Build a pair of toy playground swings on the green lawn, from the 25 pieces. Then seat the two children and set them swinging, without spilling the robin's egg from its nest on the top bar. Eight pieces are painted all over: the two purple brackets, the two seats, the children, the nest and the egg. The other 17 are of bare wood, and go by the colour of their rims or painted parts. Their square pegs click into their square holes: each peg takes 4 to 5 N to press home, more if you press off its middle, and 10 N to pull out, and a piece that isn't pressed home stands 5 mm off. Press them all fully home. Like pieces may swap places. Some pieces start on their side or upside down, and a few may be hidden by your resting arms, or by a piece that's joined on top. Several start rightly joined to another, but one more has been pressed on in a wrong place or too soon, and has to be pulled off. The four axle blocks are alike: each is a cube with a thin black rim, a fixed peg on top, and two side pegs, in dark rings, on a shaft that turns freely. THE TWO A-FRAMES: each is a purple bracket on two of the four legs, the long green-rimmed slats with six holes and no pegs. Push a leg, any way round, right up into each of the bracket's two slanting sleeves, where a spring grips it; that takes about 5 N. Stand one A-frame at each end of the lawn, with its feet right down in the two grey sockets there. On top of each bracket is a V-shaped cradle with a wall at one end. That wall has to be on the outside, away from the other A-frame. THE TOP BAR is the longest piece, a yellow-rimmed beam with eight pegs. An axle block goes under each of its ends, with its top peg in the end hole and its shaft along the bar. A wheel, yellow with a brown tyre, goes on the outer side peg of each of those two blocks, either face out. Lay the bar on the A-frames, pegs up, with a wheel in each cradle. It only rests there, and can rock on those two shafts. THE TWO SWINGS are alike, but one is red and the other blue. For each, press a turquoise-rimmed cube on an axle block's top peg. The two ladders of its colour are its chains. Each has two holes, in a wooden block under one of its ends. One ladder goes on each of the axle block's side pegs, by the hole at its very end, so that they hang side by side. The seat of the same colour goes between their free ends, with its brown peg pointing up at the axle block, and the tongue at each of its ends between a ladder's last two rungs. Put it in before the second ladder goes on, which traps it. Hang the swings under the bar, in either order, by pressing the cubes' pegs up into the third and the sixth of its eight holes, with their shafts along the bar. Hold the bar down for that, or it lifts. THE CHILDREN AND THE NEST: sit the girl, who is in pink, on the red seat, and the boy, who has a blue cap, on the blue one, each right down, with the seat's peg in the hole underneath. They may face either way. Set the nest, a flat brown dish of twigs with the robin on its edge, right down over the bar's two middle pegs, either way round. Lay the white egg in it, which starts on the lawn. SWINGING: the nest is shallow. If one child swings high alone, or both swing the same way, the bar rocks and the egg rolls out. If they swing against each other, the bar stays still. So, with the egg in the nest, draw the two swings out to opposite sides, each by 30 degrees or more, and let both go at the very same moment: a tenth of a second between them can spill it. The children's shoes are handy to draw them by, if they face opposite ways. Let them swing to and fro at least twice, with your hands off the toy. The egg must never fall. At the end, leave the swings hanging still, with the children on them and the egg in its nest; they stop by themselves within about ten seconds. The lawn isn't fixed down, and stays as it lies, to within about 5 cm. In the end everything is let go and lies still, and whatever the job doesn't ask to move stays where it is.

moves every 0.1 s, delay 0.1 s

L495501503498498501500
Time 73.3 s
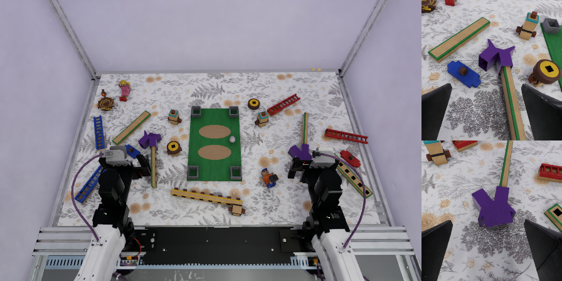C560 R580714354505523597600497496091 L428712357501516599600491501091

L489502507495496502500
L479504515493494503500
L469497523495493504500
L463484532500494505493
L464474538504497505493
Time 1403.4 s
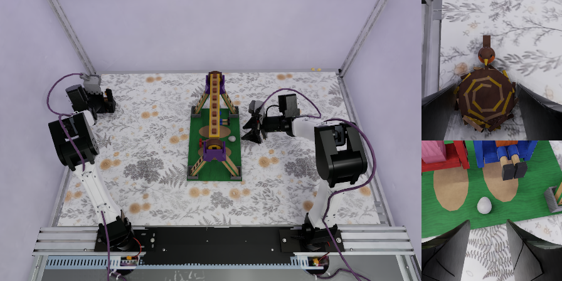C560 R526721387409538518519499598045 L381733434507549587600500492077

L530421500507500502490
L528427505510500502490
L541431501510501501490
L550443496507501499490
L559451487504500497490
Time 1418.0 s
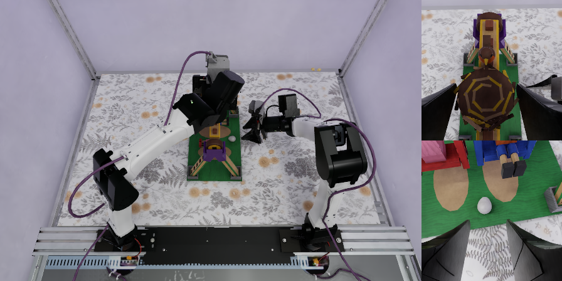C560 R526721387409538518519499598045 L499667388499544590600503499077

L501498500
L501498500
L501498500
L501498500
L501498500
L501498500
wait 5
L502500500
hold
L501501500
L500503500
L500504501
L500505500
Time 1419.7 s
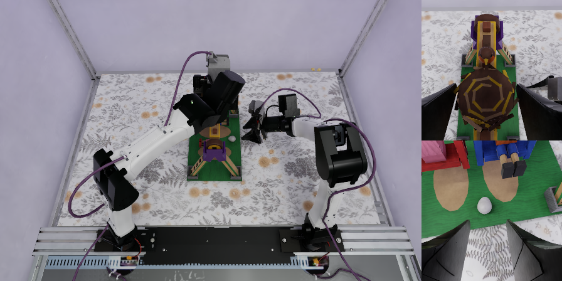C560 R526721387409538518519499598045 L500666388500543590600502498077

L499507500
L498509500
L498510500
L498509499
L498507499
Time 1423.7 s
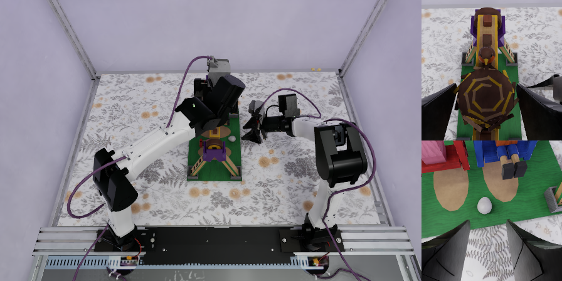C560 R526721387409538518519499598045 L500671388499544590600504499077

hold
hold
hold
hold
hold
hold
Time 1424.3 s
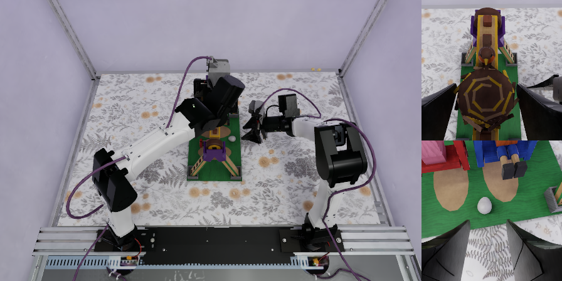C560 R526721387409538518519499598045 L500671388499543590600503499077

hold
hold
R499500499 L500500499499500500514
L500498500499500500514
L500498500499500501514
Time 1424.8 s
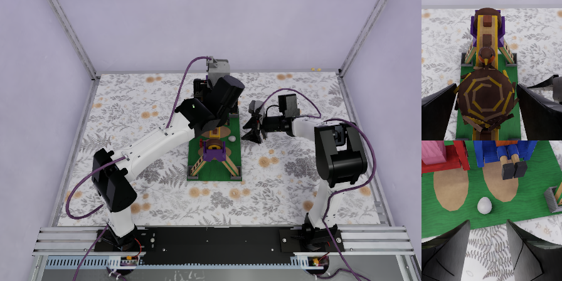C560 R526721387409538518519499598045 L500671388501544590600503498088

L499497500
L499496501
L499495502
L499492502
L500489501
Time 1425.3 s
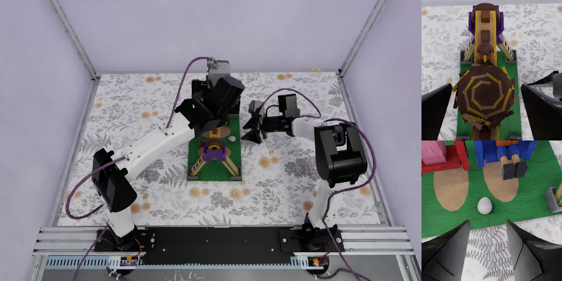C560 R526721387409537517518499598045 L500672387501545589600504497090

L500484500
L500481501
L500482501
L500484500
L500487500
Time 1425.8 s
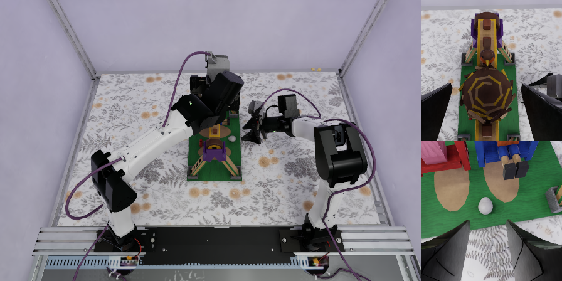C560 R525721387409537517519500598045 L500665387501544590600502497090

L500488500
L500488500
L500487500
L500487500
L499487500
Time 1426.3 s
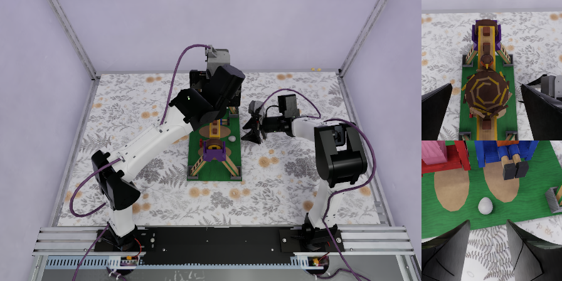C560 R525721387409537517519499598045 L500659386502544590600502497090

L496481499501500501500
L492474499501502501500
L489471497502510500500
L488470495503517500500
L484477495503522500500
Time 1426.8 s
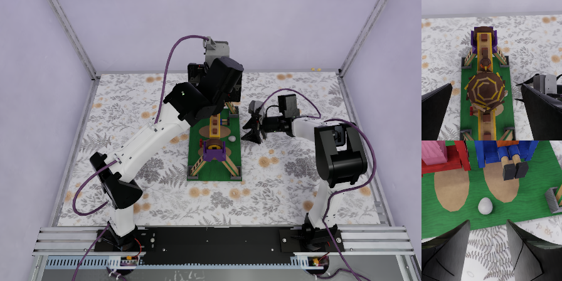C560 R525721387409537517519499598045 L499653384509544589599501490090

L482477496505524498500
L486481497507524497495
L492486498508525496495
L496493499508525497492
L497495500508525497500
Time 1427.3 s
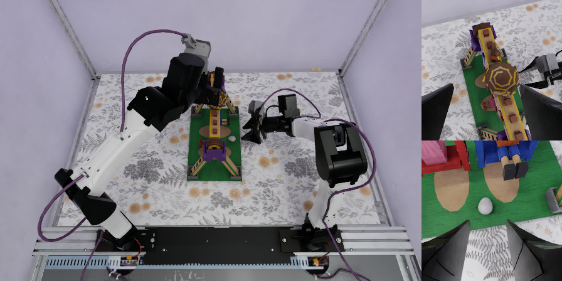C560 R525721387409537517519499598045 L490650380532543584594498465084

L496496501508524496494
L496496500508524496500
L496497499509523496494
L496499498509523496500
L497502497510523496494
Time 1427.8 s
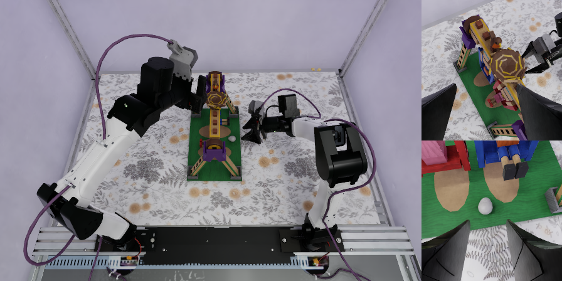C560 R525721387409537517519499598045 L484655379552541575583495445075

L496503497510523496500
L496505497510523496494
L495505497510524496500
L495508497510524496494
L494510496510524496500
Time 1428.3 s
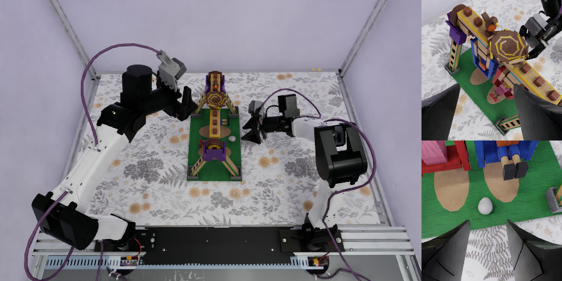C560 R525721387409537517519499598045 L479663378569537562569493428068

L495514495510524496494
L494516494511525496500
L493519493511525495494
L492522493511526495500
L493528494510527496493
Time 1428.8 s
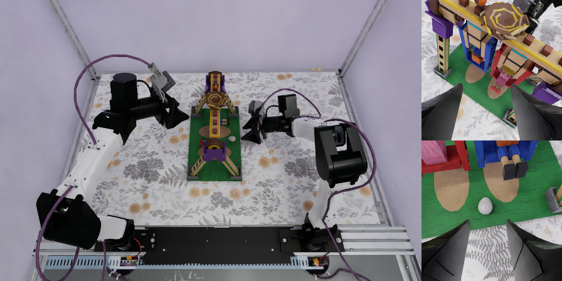C560 R525721387409537518519499598045 L474673375583531545550492414059

L493533495510527496495
L495536495508525496500
L495536493507523496500
R497502500500499500500 L497530493507521496500
R495504500 L497528492506519496500
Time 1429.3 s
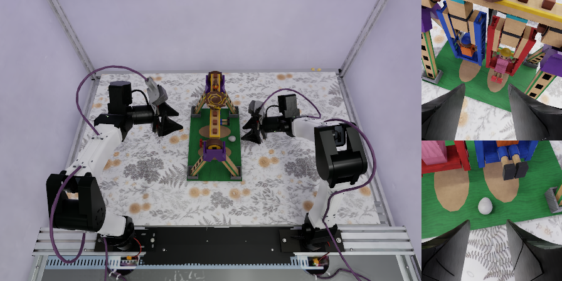C560 R525721387409537517519499598045 L470686375593527525527497404055

R491507500 L497526492504516496500
R489511500500498501500 L497523492503514496500
R488514500 L498518494503513496500
R489518501 L499514495503512496500
R490522501 L499512497504511495500
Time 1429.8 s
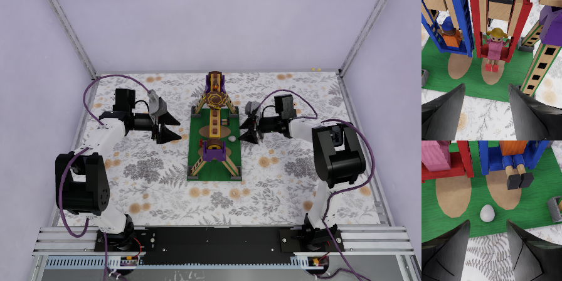C560 R521721386408536516516497599045 L470698373596526511511498401055

R491523502497500500500 L500511496503510495500
R491522503497500500500 L502517495502509494500
R492520504 L505519495501507494500
R494517504 L505514496501505494500
R495516504 L507513496500504495500
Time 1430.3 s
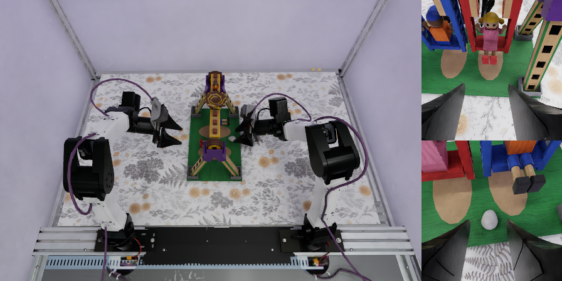C560 R518726386408536515515498599045 L470706372597526503503501400055

R495516504 L508513496499503495500
R496515503 L507513496499503495500
R496515502 L508513497498502495500
R497515502 L508510498498502495500
R497515502 L508510497497502495500
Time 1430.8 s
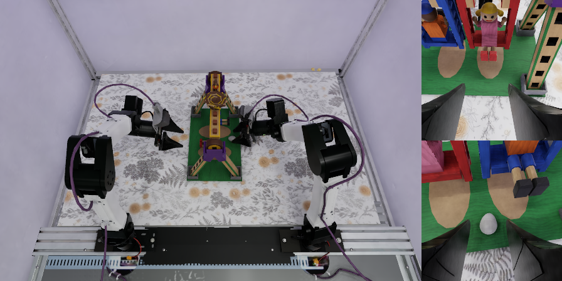C560 R516727387408536515515497599045 L471710372597526503502504400055

R497516501 L508509497497502495500
R498515501 L506507497496501495500
R498514501 L506508496496501495500
R498514501 L507508497496501496500
R498515501 L507507497496502496500
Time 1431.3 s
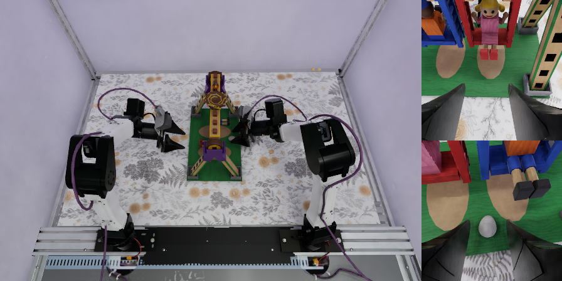C560 R516728387408536515515497599045 L472713372597525503502505400055

R499514500 L506505496496502496500
R500513500 L504504496496502496500
R500513501 L503503496495502496500
R500513500 L503503495495502496500
R500513500 L503503495495502496500
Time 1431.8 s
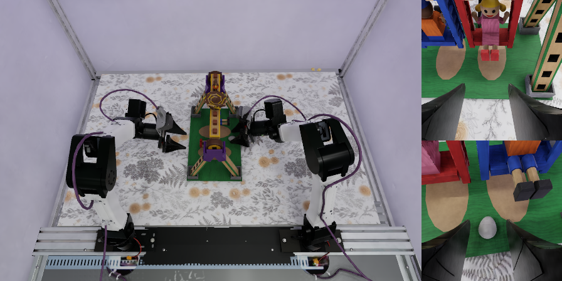C560 R515728387408536515515497599045 L473714373597525503502505400055

R500513500 L503502495495502496500
R500513500497501499500 L503501495496502496500
R500513500497501499500 L503501495496502496500
R500513500497501499500 L503501495496502496500
R500513499 L503501495496502496500
R500513499 L503501495496502496500
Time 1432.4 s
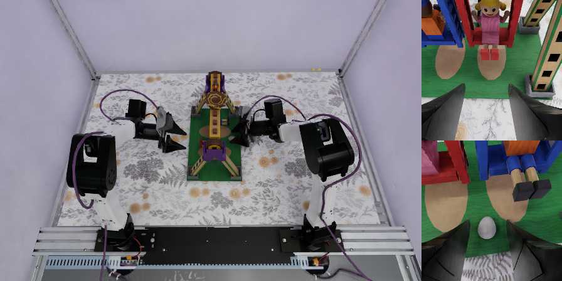C560 R515729387408536516516498599045 L473714373597524503502505400055

R500511499 L503501495496501497500
R500509500 L502500496497501497500
R500508500 L501500497
R500508500 L501500498
R500508500 L501500498
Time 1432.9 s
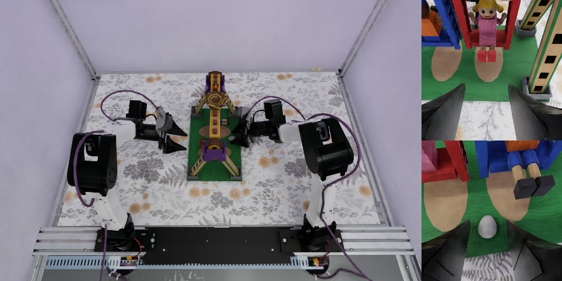C560 R515730387408536516516498599045 L473714372598522501501502400055

R500508500
R500508500
R500507500
R500504500
hold
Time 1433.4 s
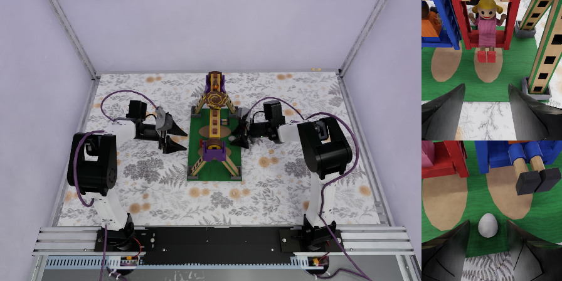C560 R515732387408537515516500599045 L473714372598521501501502400055

hold
hold
hold
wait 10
R500499500500500500495
R500499500500500500495
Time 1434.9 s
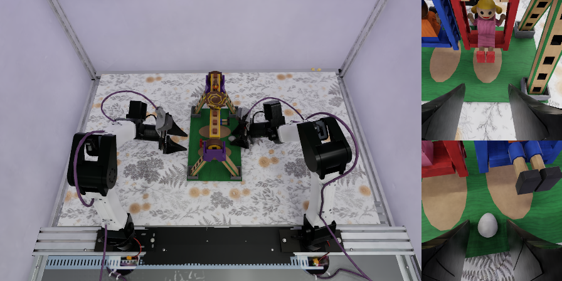C560 R515732387408537515516500599044 L473714371598521501501501400055

R500499500500500500490
R500499500500500500490
R500499500500500500490
R500499500500500500490
R500499500500500500490
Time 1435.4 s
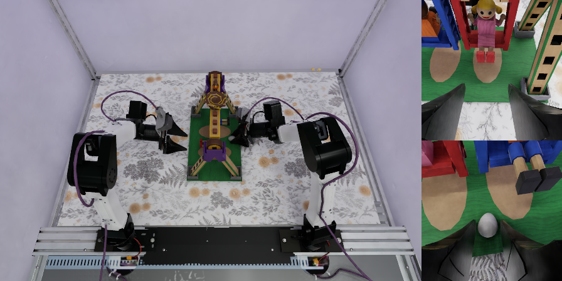C560 R515732387408537515516500599028 L473714371598521501501501400055

R500499500500500500490
R500499500500500500490
R500499500500500500495
R500499500500500500495
R500499500500500500495
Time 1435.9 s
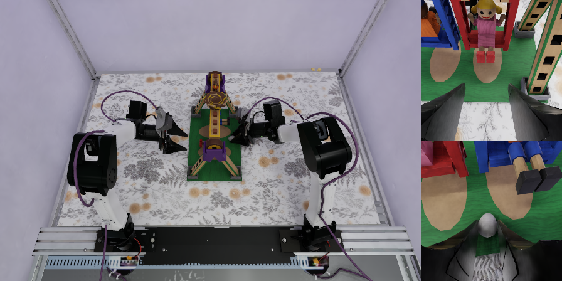C560 R515732387408537515516500599023 L473714371598521501501501400055

R500499500500500500505
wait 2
R501497500
R502495500
R506491501
R511487502
R514482501
R515476501
R518469503504500501500
R518463503505499502500
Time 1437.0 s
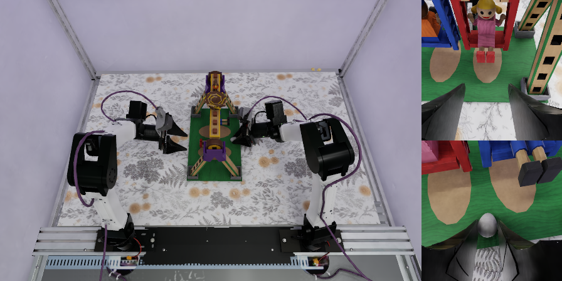C560 R519730386409540515518504598023 L473714371598521501501501400055

R518458502505498502500
R517455501504497502500
R516450499503497502500
R515447496502497502500
R513445493501497502500
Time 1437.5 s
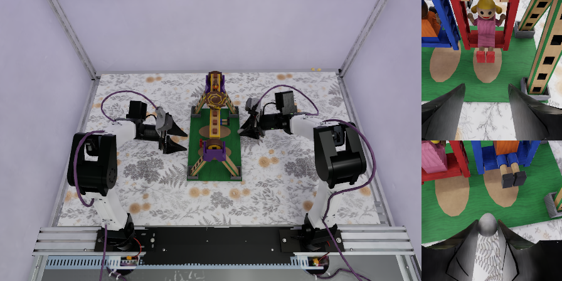C560 R524716387410540517519500598023 L473714371598521501501501400055

R511445492501497503500
R509446492500497503500
R507446491500498503500
R503446491500497502500
R500445490500497502500
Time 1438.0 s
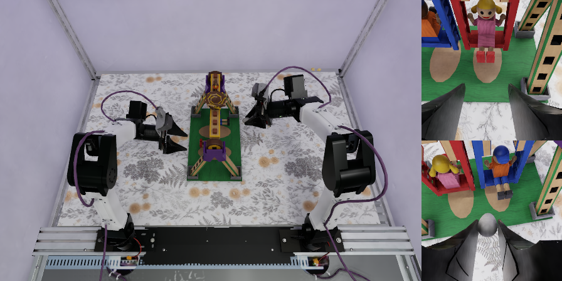C560 R527698387410539517518499598023 L473714371598521501501501400055

R497444490500497502500
R495445490499497503500
R493447489499498502500
R491447490499498502500
R486449488498498502500
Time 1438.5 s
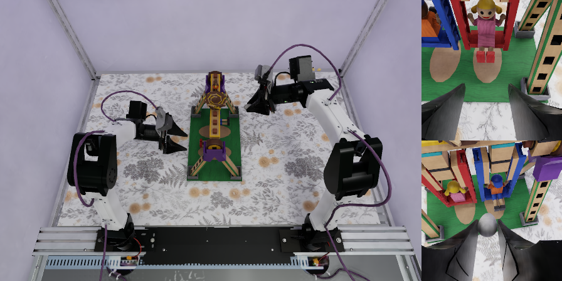C560 R526679388409538517518497598023 L473714371598521501501501400055

R483449489498499502500
R481455491497499501500
R479460493496500501500
R478470496495501500500
R477481499494502499500
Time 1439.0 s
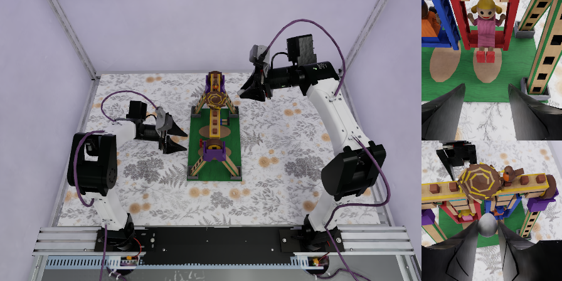C560 R517658385408535516515493599023 L473714371598521501501501400055

R477491502493502499500
R477493504494502499500
R477496504496502499500
R478498505497502499500
R479502505498502499500
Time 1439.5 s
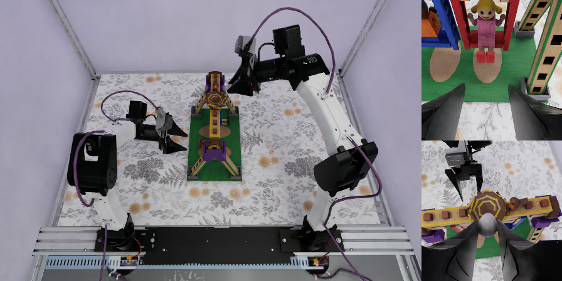C560 R507654384408537514514499599023 L473714371598521501501501400055

R480503508
R483505509
R484505510502503501500
R487507510502502501500
R489511510
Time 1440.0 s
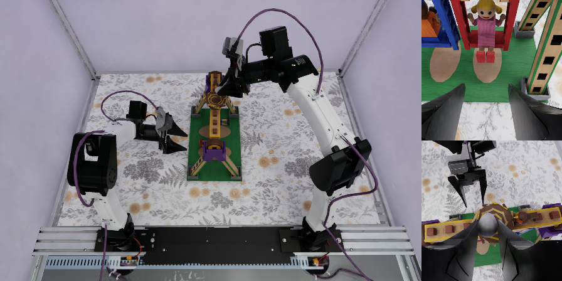C560 R501656383408538514515500599023 L473714371598521501501501400055

R493508509
R494509509
R495510508
R495510507
R496510506
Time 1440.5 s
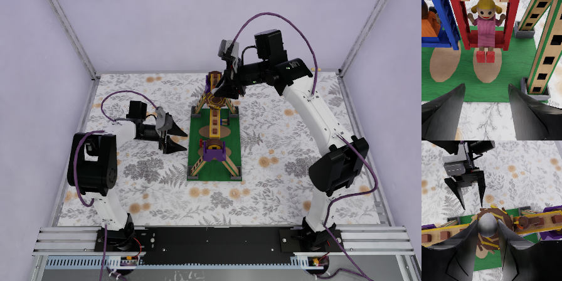C560 R499659384409538514516501599023 L473714371598521501501501400055

R496507506
R497508506
R497505505
R498502504503501501500
R498500504503501501500
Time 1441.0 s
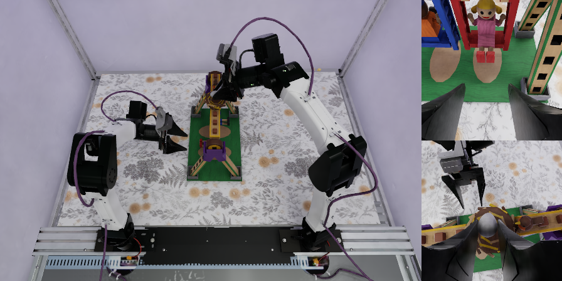C560 R498662385409538514516501599023 L473714371598521501501501400055

R499499503503501501500
R499495503503501501500
R499496502503500501500
R499495502503500501500
R499495502503500501500
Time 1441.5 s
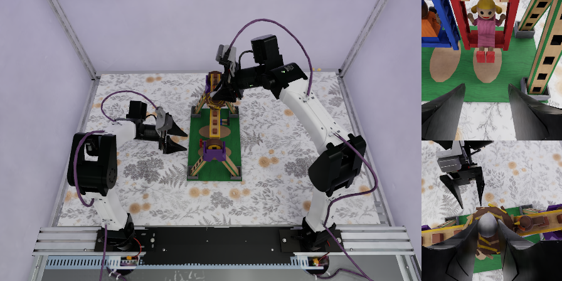C560 R498663385409538515516501599023 L473714371598521501501501400055

R499495502503500501500
R499495502503500501500
R499495502503500501500
R499495502503500501500
R500496502
R500496501
R501497500
R501498500
R501498500
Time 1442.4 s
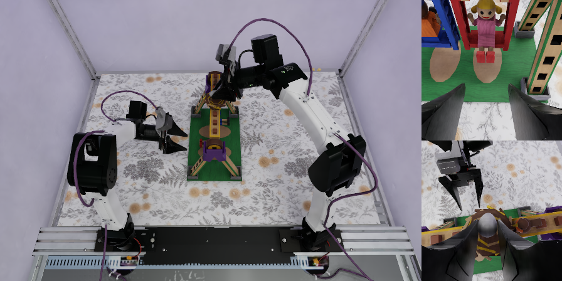C560 R498662386409538515516500599023 L473714371598521501501501400055

R501498500
hold
R501498500
R501498500
R501498500
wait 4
R501500499
R501502498
R503504499
R505506501
R504506502
R504507502
R503509500
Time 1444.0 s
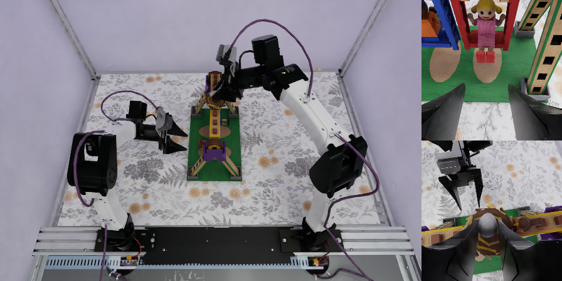C560 R498662385408537516516499599023 L473714371598521501501501400055

R502510500
R502508500
R502506500
R502505500
R502505500
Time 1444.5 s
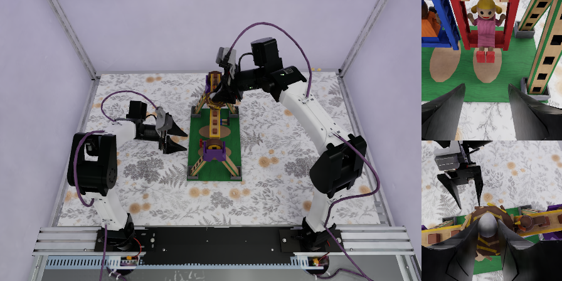C560 R498665385409538515516500599023 L473714371598521501501501400055

R502504500
R502504500
R502504500
R502503500
R502503500
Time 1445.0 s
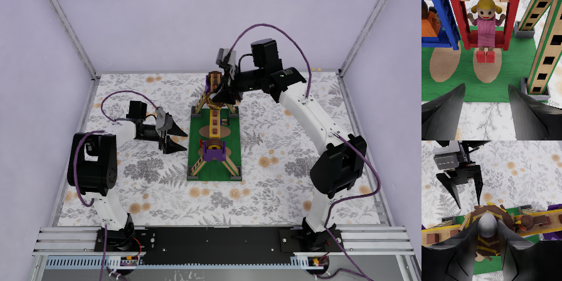C560 R498665385409537515516500599023 L473714371598521501501501400055

R502503500
R502503500
R502503500
R502503499
R502503499
R502502500
R502501500
R502501500
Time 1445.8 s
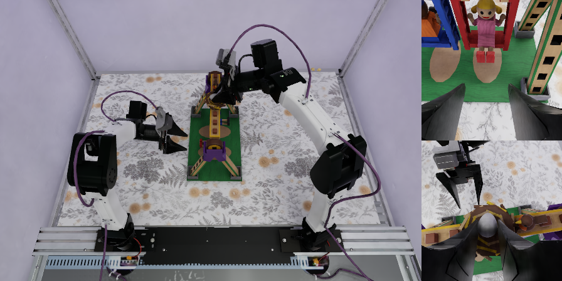C560 R498666385409538515516499599023 L473714371598521501501501400055

R502501500
R502501500
R502501499
R502501499
hold
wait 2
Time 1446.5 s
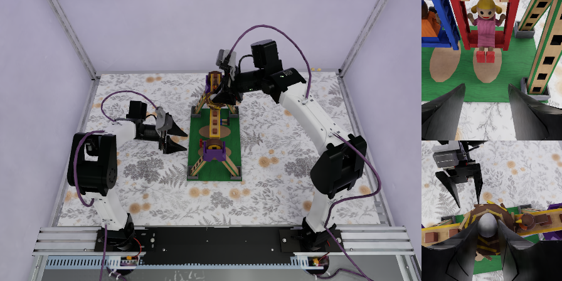C560 R498666385409538515516499599023 L473714371598521501501501400055

R501500500
R501501500
R501502500
R500502500
hold
hold
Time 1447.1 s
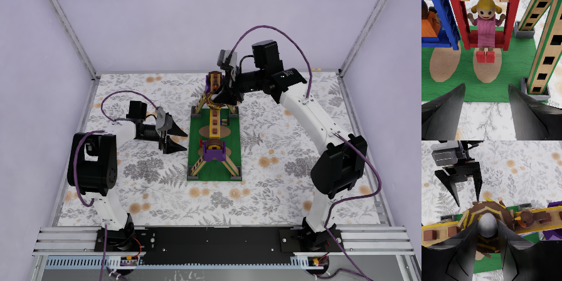C560 R499667386409538515516499599023 L473714371598521501501501400055

hold
hold
R498500499500500500514
R497500498
R497500498500500500505
R498502497499500500495
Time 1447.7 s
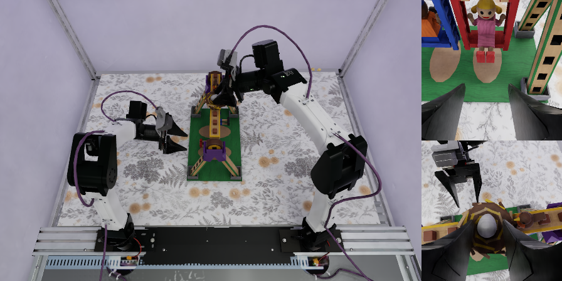C560 R499666386408537515516499599035 L473714371598521501501501400055

R498502498
R498502498
R497501498
R497501498
R497501498499500500505
R498501498499500500505
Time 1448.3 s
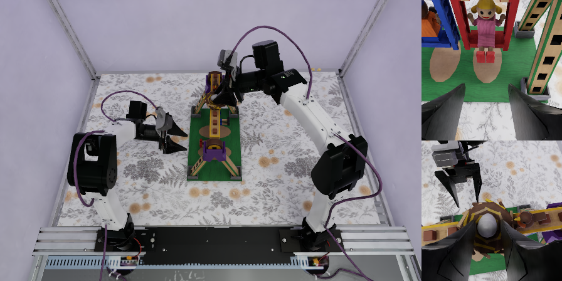C560 R499666386408537515516498599032 L473714371598521501501501400055

R498501498
R498501498
R498502497
R498501497
R498501498
R498502498
R497502498
R497502498
R498502498
R498501498
R497502498
R498502498
R498502498
R498501498
R497502498
R498502498
R498502498
R497502498
R497502498
R498502498
R498502498
R497502498
R497502498
R498502498
R498502498
R497502498
R497502498
R497502498
R498502498
R498502498
R498502498
R498501498
R498502498
R499502499
R498500497
R497498496498499499500
R500495497498499499508
R504491499498500499508
R507488500499500499509
